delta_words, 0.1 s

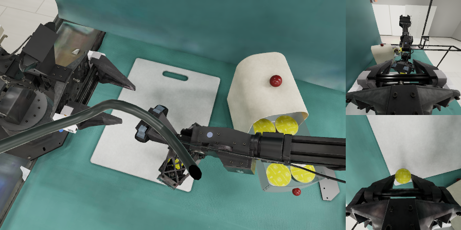R 12 683 218, -18 97 13, 53 -1 85, 51. L -91 451 256, 96 10 -27, -27 -3 -96, 66. Camera 737, 0 89 45, 100 0 0

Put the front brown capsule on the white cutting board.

R left 6 up 4 away 3 tipleft 2 close 10 L right 0
